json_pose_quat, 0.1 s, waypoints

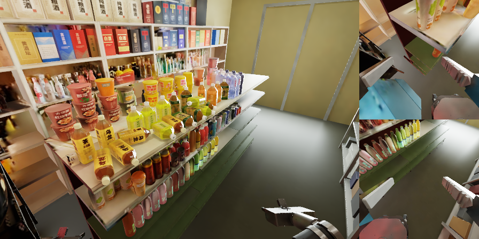R 537 -427 -86, 73 -2 -68, -1 -100 2, 78. L 505 436 -160, 73 2 -68, 1 -100 -2, 78. Base. Camera 68 0 604, 89 -4 -46, -4 -100 0
{"right": {"position": [0.537, -0.427, -0.086], "rotation": [0.011, 0.916, 0.000, 0.401], "gripper": 0.078}, "left": {"position": [0.505, 0.436, -0.160], "rotation": [0.012, -0.916, 0.001, -0.401], "gripper": 0.078}, "base": [0.000, 0.000, 0.000]}

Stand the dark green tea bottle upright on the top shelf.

{"right": {"rotation": [0.012, 0.916, 0.000, 0.400]}, "left": {"position": [0.504, 0.436, -0.160], "rotation": [0.012, -0.916, 0.002, -0.400]}, "base": [0.013, -0.007, 0.021]}
